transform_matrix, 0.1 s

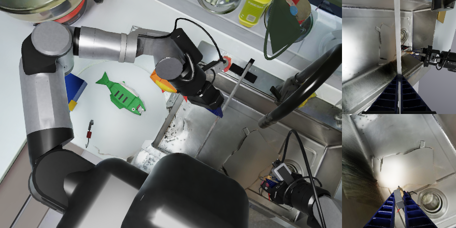R 259 -291 144, 14 47 -87, 91 -41 -8, 17. L 339 -29 312, -4 -71 -71, -4 -71 71, 7. Camera 116 23 1203, 17 9 -98, 47 -88 0
right matrix: 0.398 0.907 0.136 0.259 0.780 -0.413 0.470 -0.291 0.483 -0.081 -0.872 0.144; gripper: 0.017
left matrix: 0.998 -0.039 -0.041 0.339 -0.057 -0.707 -0.705 -0.029 -0.002 0.706 -0.708 0.312; gripper: 0.007

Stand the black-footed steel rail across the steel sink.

right matrix: 0.398 0.907 0.135 0.259 0.780 -0.412 0.471 -0.291 0.484 -0.082 -0.871 0.144; gripper: 0.000
left matrix: 0.998 -0.043 -0.038 0.340 -0.058 -0.704 -0.707 -0.030 0.004 0.708 -0.706 0.310; gripper: 0.000
